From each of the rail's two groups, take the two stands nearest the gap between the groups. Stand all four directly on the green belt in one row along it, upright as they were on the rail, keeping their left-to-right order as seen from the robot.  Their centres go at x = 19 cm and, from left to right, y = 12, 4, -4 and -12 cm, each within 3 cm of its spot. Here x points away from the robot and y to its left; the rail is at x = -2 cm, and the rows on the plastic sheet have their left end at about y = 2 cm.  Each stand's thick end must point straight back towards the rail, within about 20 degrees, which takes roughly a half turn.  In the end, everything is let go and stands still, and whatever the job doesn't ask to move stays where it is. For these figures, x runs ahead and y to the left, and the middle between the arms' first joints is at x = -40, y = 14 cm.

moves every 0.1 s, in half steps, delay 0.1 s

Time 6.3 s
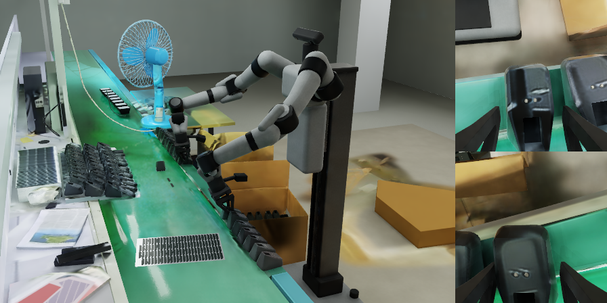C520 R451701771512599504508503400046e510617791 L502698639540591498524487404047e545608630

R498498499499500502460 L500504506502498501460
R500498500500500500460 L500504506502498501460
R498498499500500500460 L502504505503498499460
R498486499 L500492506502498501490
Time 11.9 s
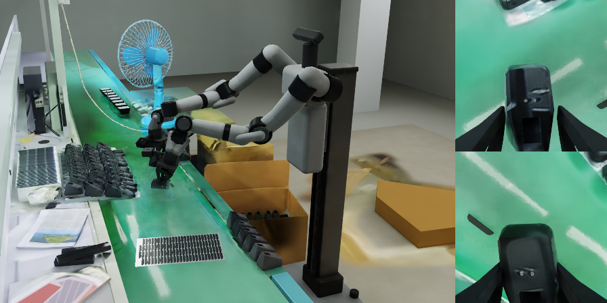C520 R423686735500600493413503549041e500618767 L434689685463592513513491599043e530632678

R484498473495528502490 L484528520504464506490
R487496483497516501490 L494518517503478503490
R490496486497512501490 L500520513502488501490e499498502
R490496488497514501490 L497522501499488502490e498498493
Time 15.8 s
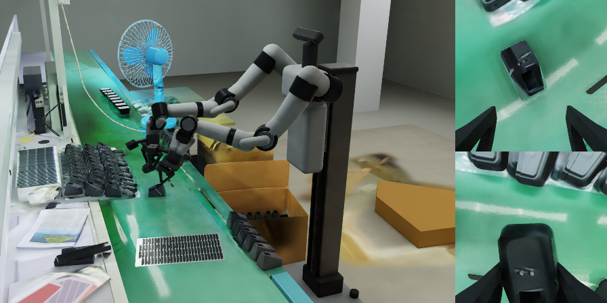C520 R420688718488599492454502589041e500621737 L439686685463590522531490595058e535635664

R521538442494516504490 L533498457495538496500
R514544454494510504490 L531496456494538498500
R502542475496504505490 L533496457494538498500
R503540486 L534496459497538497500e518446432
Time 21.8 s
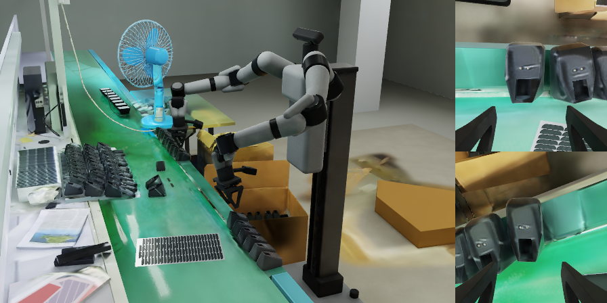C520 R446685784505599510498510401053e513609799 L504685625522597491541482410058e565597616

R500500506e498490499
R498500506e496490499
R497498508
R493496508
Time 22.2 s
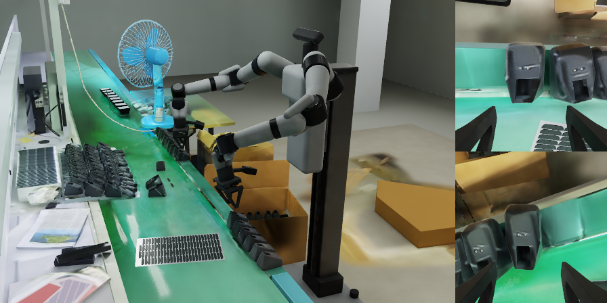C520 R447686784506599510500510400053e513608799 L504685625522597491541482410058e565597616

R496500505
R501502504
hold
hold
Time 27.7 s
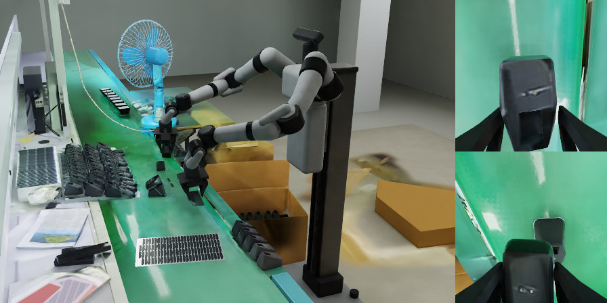C520 R432682750498600505400498493042e508610791 L470689649507598519593486535044e548607627

R484498462494536500490 L466506535506464500490
R484498462494536498490 L466504536506464502490e478540530
R480494461492536499490 L466504535506462502490e480542531
R481494459489536500490 L469508533506464500490
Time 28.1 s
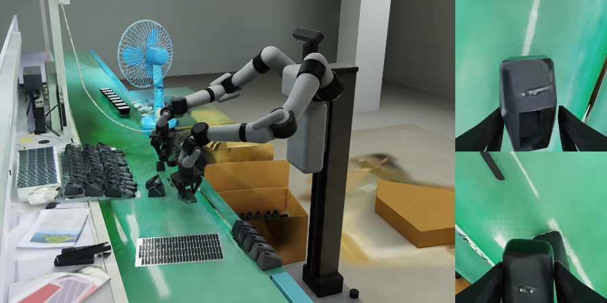C520 R430684744500600502402500520042e505614782 L462689654500597523579486560044e544613632

R481498463490536498490 L467506537508464501490
R483502464491536497490e479500446 L467504533506464502490
R481500463490536498490e482498445 L468506535508464501490
R480496461487536500490 L469506538508462501490
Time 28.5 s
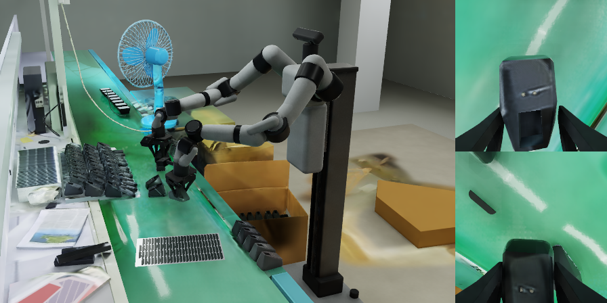C520 R426685739501600496411503546042e501617772 L455689658491597524560486579044e539619639

R482500462486536497490 L469506538508462501490
R485506465484536496490 L471506540508464501490
R485506465484534498490 L472508537508464501490
R485508465485534499490 L471506534506464500490
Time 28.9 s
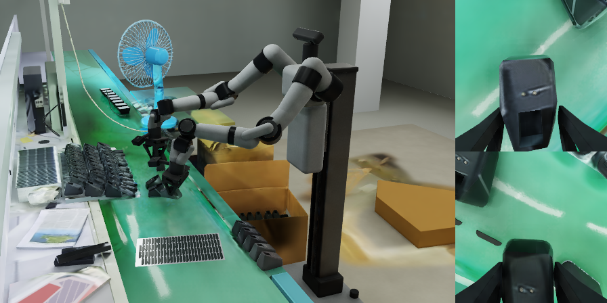C520 R422685733500599486427509567042e499618762 L448689663482595525536483592044e534624649

R488516468487534500490 L471510534506464500490
R489518466487534502490 L472510537508464503490
R488522468487534502490 L474512535508464503490
R491530473487534502490 L478516532506462502490
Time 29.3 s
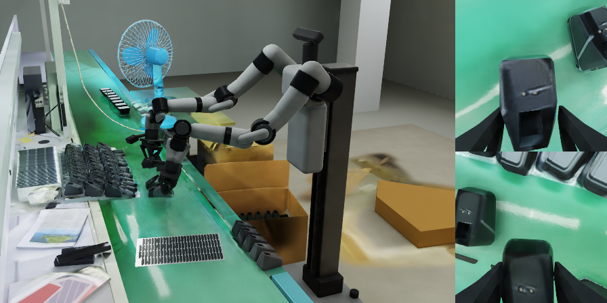C520 R418686728493597477446516583042e498621752 L441689666473594521509481598044e530629662

R491540478490532505490 L481522529504464501490
R490548481493532508490 L485528529506464502490
R493550483495522507490 L491534520504470499490
R498548482497512503490 L496540516503476499490e494492523
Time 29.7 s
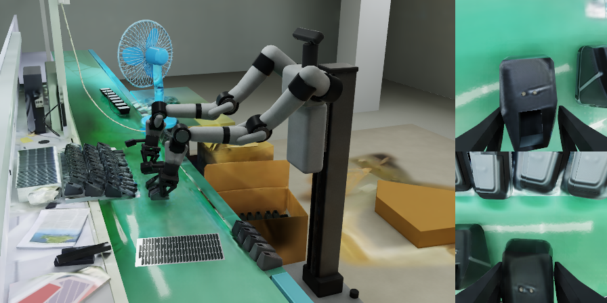C520 R415693727482595474469519593042e500624742 L438694668467593514483479596044e528630675

R496532488499506504490 L498532512502488501490e499496504
R493512489 L498522506502494501490
R493502491499500504517 L499514504502498501517
R497498490497498501517e494486498 L501508504500500500517
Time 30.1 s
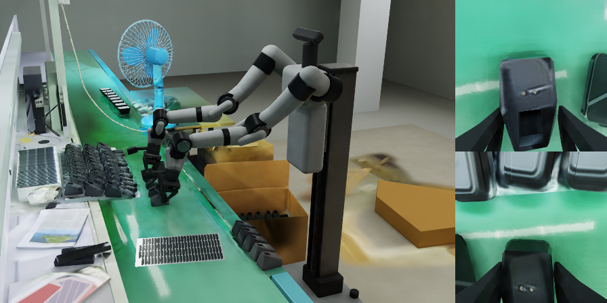C520 R415701727480595476473518595042e500623739 L437699669466593512474478594044e527629677

R496498492497498501516 L501504503500500500516
R496498492e496490501 L502504501
R496496492
R498498495
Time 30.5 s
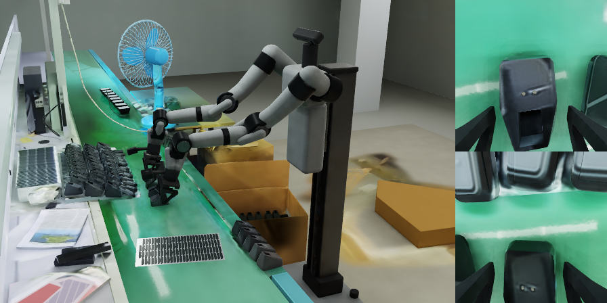C520 R415701726480595475473519594057e500622738 L437699669466593512474479594060e527629677

R497498497
R503484499 L504490501
R503468503 L506480500
R509458510 L511472500
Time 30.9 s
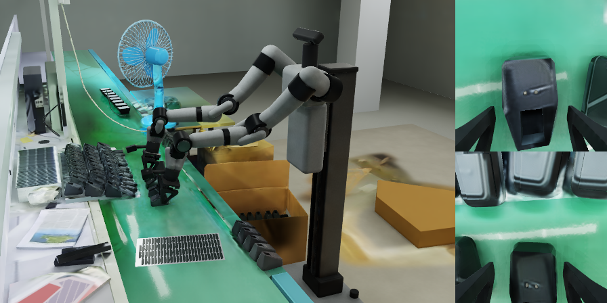C520 R414697725478594474472519594057e501624739 L437698669466593511474479594060e528630678

R518458515 L513468500
R515458523503490492500 L510462502
R510456520505478491500 L509456503
R508460520505476491533 L500450511503506497530
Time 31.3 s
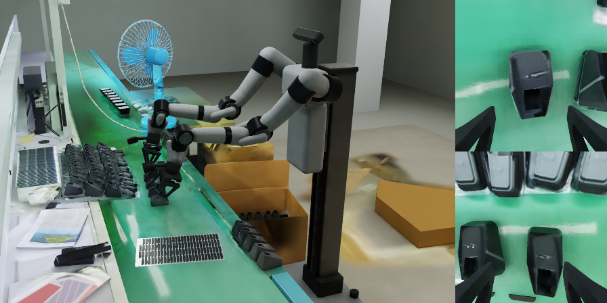C520 R417688725483595473466520592057e502628744 L439691668466593511474480594060e529632679

R504460518505476493533 L492448516505508493530
R507468517505474491519 L487448519505510493517
R505470515506472489500 L479442518504510495500
R498478512504484495500 L486466516503508497500
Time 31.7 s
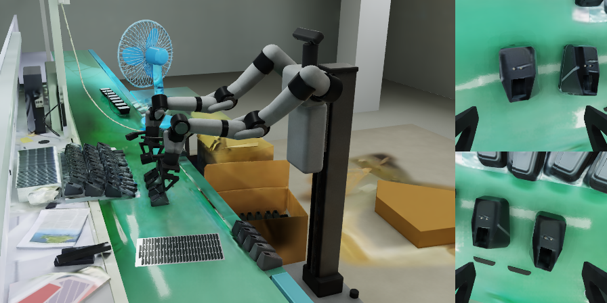C520 R419682726495596474449520584088e498620751 L438682670472595514477479595088e526627678

R493484508 L494482506
R498496506 L499494502
R500502506
R501504504 L502502505
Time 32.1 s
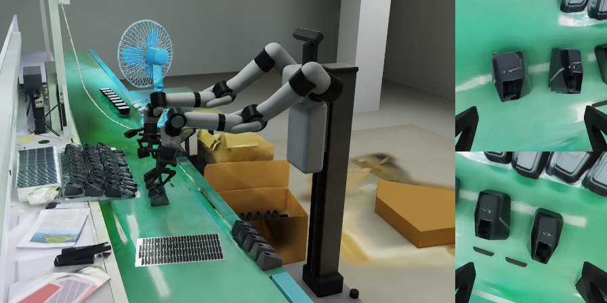C520 R418678726497597475445519581088e497615752 L437678671472595515480479596088e524621678

R501504503 L502502505
hold
hold
hold
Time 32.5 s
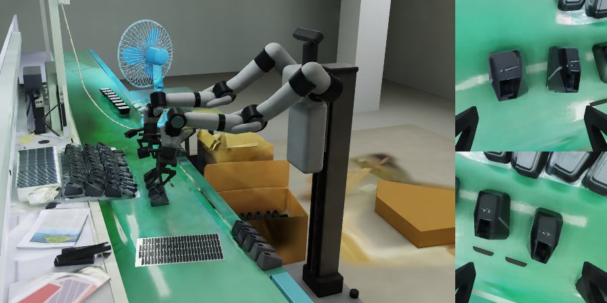C520 R418679727497597475445519581088e497615752 L437678672472595516480478595088e524622678

hold
hold
hold
hold
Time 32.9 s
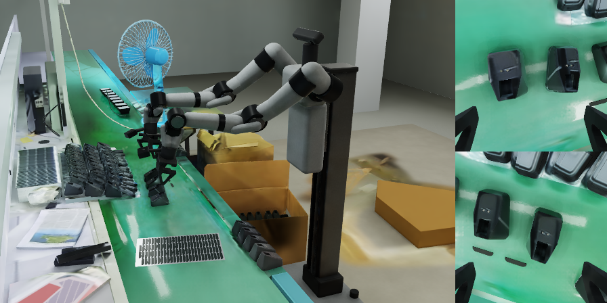C520 R418679727497597475445519581088e497615752 L437678672472595516480478595088e524622678

hold
hold
hold
hold
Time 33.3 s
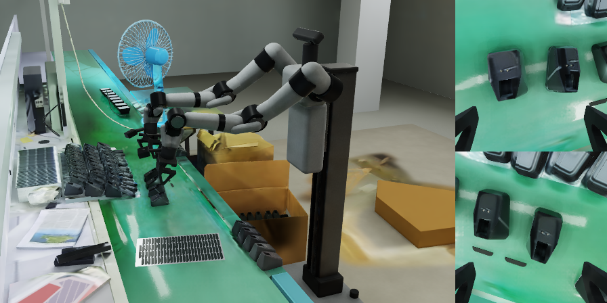C520 R418679727497597475445519581088e497615752 L437678672472595516480478595088e524622678

hold
hold
hold
hold
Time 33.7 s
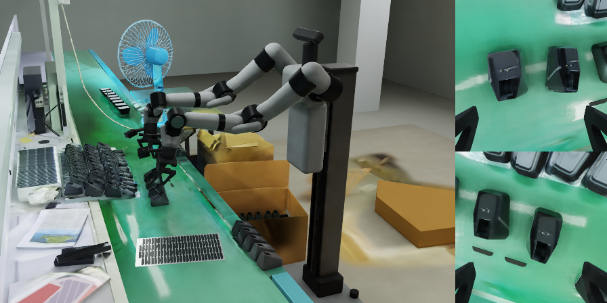C520 R418679727497597475445519581088e497615752 L437678672472595516480478595088e524622678

done
